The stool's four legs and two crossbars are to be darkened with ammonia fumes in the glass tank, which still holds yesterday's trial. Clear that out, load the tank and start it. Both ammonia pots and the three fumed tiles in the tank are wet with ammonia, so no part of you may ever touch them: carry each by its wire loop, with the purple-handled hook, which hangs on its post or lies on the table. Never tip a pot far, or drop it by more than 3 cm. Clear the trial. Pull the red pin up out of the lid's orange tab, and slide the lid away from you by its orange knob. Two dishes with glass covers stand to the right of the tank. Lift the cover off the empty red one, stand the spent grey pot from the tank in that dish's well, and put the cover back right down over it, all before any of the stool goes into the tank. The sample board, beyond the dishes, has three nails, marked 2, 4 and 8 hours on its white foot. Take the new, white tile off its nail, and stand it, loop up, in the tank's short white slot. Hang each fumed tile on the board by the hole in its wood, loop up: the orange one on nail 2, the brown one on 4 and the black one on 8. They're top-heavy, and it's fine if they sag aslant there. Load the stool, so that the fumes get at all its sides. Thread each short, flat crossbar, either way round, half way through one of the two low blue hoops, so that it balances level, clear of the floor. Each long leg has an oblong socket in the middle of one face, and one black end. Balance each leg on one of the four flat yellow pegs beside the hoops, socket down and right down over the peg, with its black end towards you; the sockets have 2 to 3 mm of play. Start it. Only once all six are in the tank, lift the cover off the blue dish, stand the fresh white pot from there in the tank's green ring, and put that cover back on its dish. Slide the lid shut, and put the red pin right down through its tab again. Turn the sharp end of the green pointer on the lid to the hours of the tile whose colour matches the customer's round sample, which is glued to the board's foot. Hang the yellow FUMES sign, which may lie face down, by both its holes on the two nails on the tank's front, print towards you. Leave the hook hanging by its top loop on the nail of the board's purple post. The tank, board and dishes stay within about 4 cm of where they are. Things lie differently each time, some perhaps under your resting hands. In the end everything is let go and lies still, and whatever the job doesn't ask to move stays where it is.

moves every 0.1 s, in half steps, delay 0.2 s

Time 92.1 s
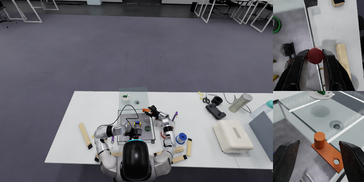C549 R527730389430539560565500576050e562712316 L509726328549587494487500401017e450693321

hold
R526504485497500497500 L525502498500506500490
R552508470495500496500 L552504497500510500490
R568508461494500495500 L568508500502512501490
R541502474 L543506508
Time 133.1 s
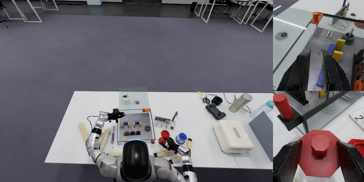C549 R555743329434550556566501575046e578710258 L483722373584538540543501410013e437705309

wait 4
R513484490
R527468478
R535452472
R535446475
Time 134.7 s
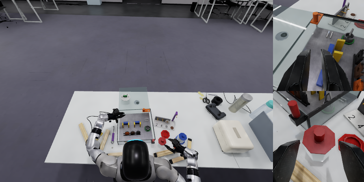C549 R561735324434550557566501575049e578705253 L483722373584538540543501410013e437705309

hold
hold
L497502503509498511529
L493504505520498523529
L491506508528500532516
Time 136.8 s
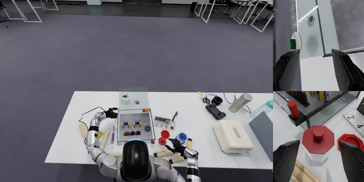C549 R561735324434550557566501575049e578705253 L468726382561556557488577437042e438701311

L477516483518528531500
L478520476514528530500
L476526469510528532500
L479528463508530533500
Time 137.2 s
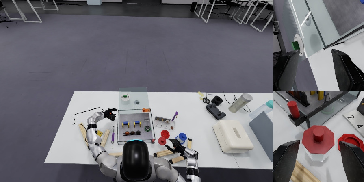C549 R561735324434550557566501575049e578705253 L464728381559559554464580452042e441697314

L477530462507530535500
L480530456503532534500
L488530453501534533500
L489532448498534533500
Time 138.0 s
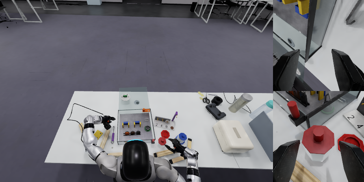C549 R561735324434550557566501575049e578705253 L459737365551578535423560479042e437692311

L491534445485526530500
L496522462489518519500
L492520469489512517500
L492518472489510517500
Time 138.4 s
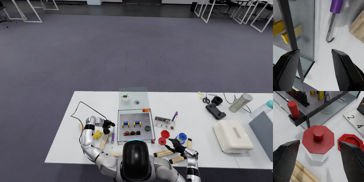C549 R561735324434550557566501575049e578705253 L458743356541589521411544490042e434692309

L494516474489510517500
L498510480491510513500
L497508485491508511500
L495506488491506511500
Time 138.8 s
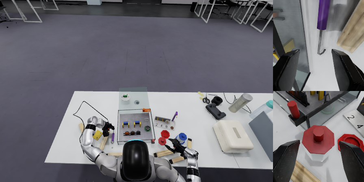C549 R561735324434550557566501575049e578705253 L456746350532594512406533495042e434691309

L493508489490506512500e512482513
L492508488490504512500e512482513
L489512485487504512500
L493510489490500505500
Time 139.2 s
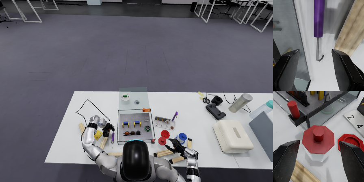C549 R561735324434550557566501575049e578705253 L456747348525597505403525500042e436690311

L494502498
L493500502
L492500503
L493498505
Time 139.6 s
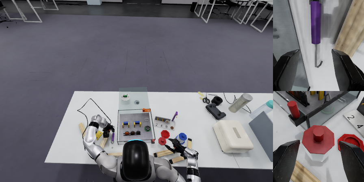C549 R561735324434550557566501575049e578705253 L456749346523597500403523501042e437689312

L492498503
L496498502
hold
hold
hold
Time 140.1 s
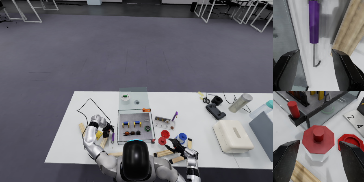C549 R561735324434550557566501575049e578705253 L455749346522598500402522499042e437689312

hold
L503500484
L503500469500502500500
L508502462
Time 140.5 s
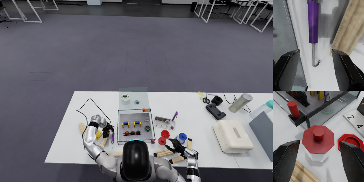C549 R561735324434550557566501575049e578705253 L454748346521598501402521499042e437689312

L513504466498506499500
L511504472
L508506475
L507506477
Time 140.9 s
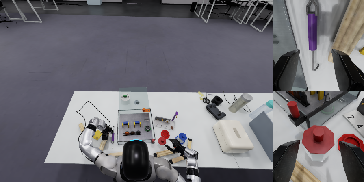C549 R561735324434550557566501575049e578705253 L454748341521598501402521500042e433688307

L505504478498502499500
L505504478
L505504478497504497500
L504504483
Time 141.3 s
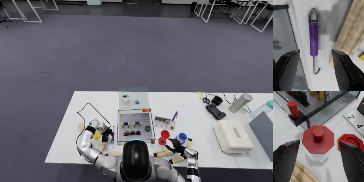C549 R561735324434550557566501575049e578705253 L455748338521598502402521501042e431687304

L503504490
L502504494
L502504494
L501504496
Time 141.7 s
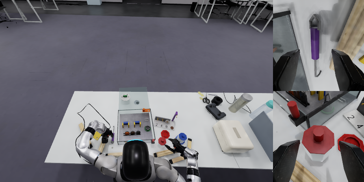C549 R561735324434550557566501575049e578705253 L455748336522598501402522502042e430687303

L501502496
hold
hold
hold
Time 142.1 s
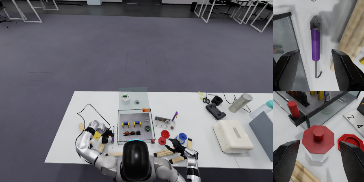C549 R561735324434550557566501575049e578705253 L456748336522597500403522502042e431687303

L500502518
L501500535502498501500
L496498544
L496496536
L497496529
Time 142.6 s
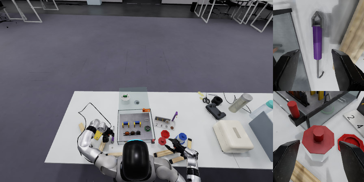C549 R561735324434550557566501575049e578705253 L457749339522597499403522503042e432688306

L496496526
L496496526
L496496523
L496494523503496500500
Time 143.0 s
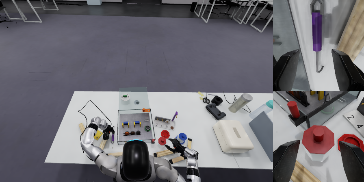C549 R561735324434550557566501575049e578705253 L457749343522597500403522502042e435689310

L499494523
L497494521e515486516
L498494514e512484510
L492500506
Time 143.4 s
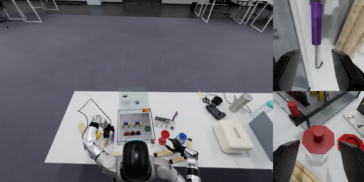C549 R561735324434550557566501575049e578705253 L457749347523597500403523501042e437689312

L496502502
L496498505
L498498506
L498498506
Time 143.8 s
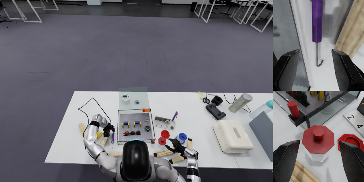C549 R561735324434550557566501575049e578705253 L456749347523597500403523500042e438688313

L499498504
hold
hold
hold
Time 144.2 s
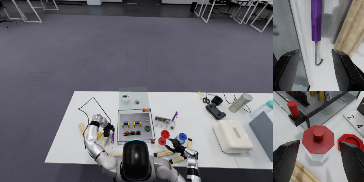C549 R561735324434550557566501575049e578705253 L456749348522597501403522500042e438688313

hold
L500500487507500501500
L500500476513498500500
L511500462517498496500
L520502462520500496500
L520500462521500494500
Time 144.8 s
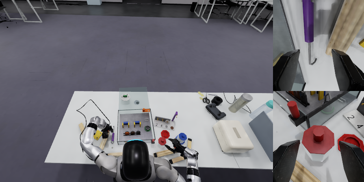C549 R561735324434550557566501575049e578705253 L453749345520598507402520499042e434687308

L520500464521500494500
L516498472518500497500
L514498478515502497500
L511500481513502498500
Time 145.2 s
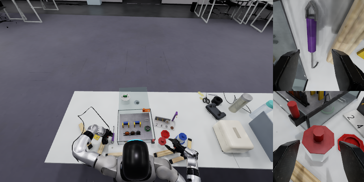C549 R561735324434550557566501575049e578705253 L454749339521596518402522499042e427685297

L507502480511500499500
L506502481508500499500
L506502481508500499500
L506502481508500499500
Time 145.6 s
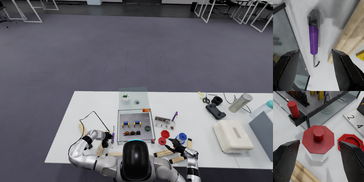C549 R561735324434550557566501575049e578705253 L455749335521594526402522500042e426684290

L506502484507502498500
L505502488
L503504490
L502506491
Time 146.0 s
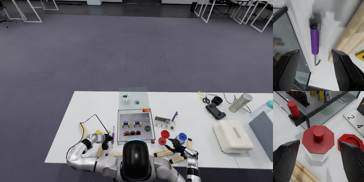C549 R561735324434550557566501575049e578705253 L455748333521592532402522501042e425682287

L502506491
L502506491
L502506491
L501504496
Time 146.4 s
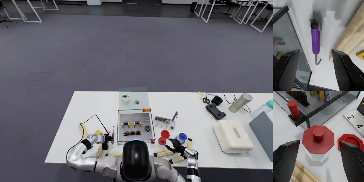C549 R561735324434550557566501575049e578705253 L456748333522592532403522502042e425682286

hold
hold
hold
hold
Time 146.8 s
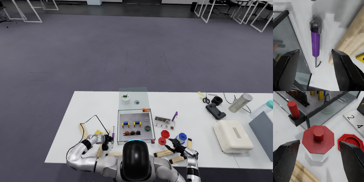C549 R561735324434550557566501575049e578705253 L456749332522593531403523502042e425682286

L500500506506490490489
L500498513511480478489
L499496520516472472494
L499496523518470470500
L499494526517470467500
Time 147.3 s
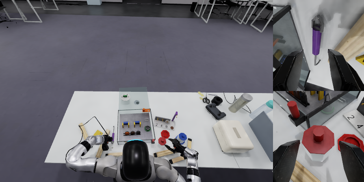C549 R561735324434550557566501575049e578705253 L456749333527589536405530495032e425682284

L499494528516470466500
L497492531513468466500
L493494533513466469500
L493494533512466468500
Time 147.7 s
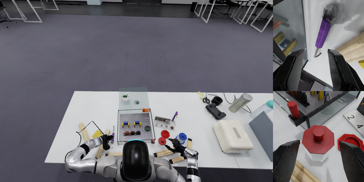C549 R561735324434550557566501575049e578705253 L457748337536579549414549484031e425682282

L493494533510464469500
L491494535509464468500
L491496535506464468500
L490496533506462468500
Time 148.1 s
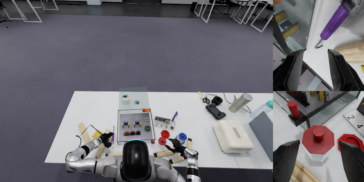C549 R561735324434550557566501575049e578705253 L457747343539568562430566473031e424684283

L487496534505462470500
L488496532502462470500
L490496531500462469500
L490496531500462469500
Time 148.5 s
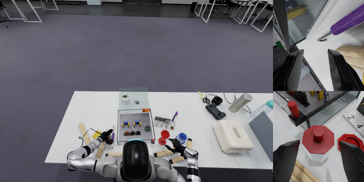C549 R561735324434550557566501575049e578705253 L456747349537559572450578462031e424687285

L490494531499462470500
L491494529498462472500
L491494526496462471500
L495496522495464469500
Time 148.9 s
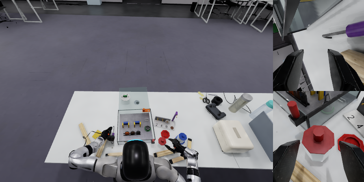C549 R561735324434550557566501575049e578705253 L455747354530553579475585453031e424690287

L493496520493464471500
L494496519493464471500
L496496517491464471500
L497498513489464472500
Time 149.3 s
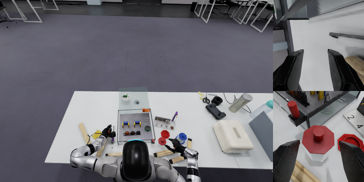C549 R561735324434550557566501575049e578705253 L454746358521551583501585448031e425693290

L498498512488464471500
L498494512488466471500
L498492512488466471500
L499492510486466473500e503514508
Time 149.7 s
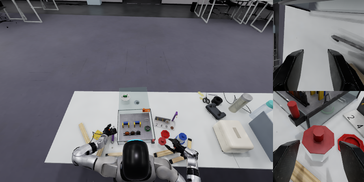C549 R561735324434550557566501575049e578705253 L454747360512555583527579444031e426695292

L500494506484468473500e503514508
L499492504484468473500
L499492502484470473500
L499494502482470472500
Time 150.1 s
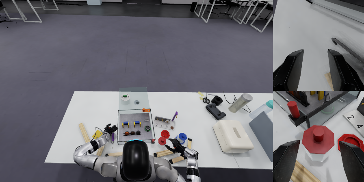C549 R561735324434550557566501575049e578705253 L454747361505561579550567445031e426698294

L497492503481468473500
L500494500479470472500
L500496497478470473500
L498494496478472473500
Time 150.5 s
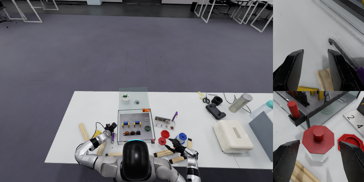C549 R561735324434550557566501575049e578705253 L454748360502570571570550449031e427698296

L500494494477472472500
L501494493477472472500
L501494493475474471500
L504494493476476469500
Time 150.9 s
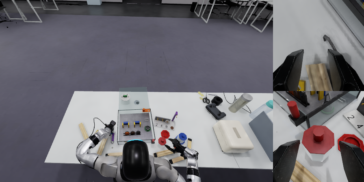C549 R561735324434550557566501575049e578705253 L454748359502580560585530456031e428698298

L504494493476476469500
L506494492475476468500
L505492494475478468500
L505494494473480467500
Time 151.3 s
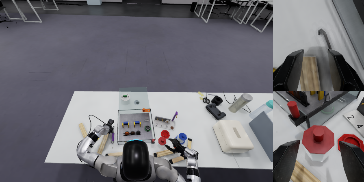C549 R561735324434550557566501575049e578705253 L454749356508588547594509467031e429698300

L505494494473480467500e513506519
L504492495473482467500e515506523
L504490498473482467500
L500490500473484467500
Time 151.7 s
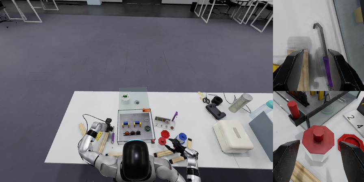C549 R561735324434550557566501575049e578705253 L454749355520592533597487479031e431698303

L500492503476486469500
L496496502475486474500
L496496502477488475500
L492498501485492484500
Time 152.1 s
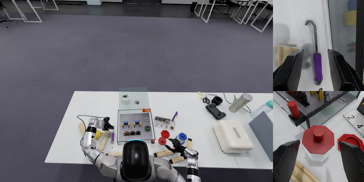C549 R561735324434550557566501575049e578705253 L456748355537591520593464492031e434697308

L487500500493494496500
L494498500
L500494503
L503492505
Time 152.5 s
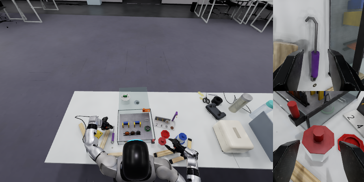C549 R561735324434550557566501575049e578705253 L454749354543589514590456501031e437696312

L505492504
L502492504
L502494504
hold
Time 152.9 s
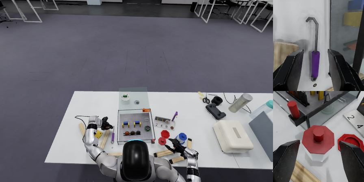C549 R561735324434550557566501575049e578705253 L454748355543589514590456501031e437696312

hold
hold
L507518504
L513532506
L513530506
